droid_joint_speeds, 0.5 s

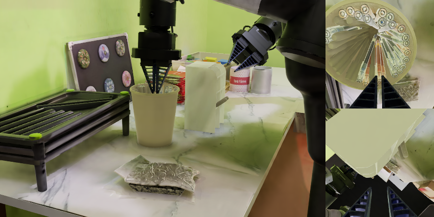R joints 46 -91 -35 -124 -157 47 -52, 279 -203 186, 33 80 -49, -72 -12 -68, 27. L joints -111 39 -82 -79 106 90 103, 394 44 151, -1 4 -100, -98 -20 0, 8. Camera -77 886 383, 45 -85 -28, -88 -47 1

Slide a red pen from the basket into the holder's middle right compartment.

[0.11, -0.44, -0.66, -0.15, 0.26, -0.28, 1.26, 0.73, -0.24, -0.05, 0.01, 0.44, 0.28, 0.27, -0.27, 1.00]
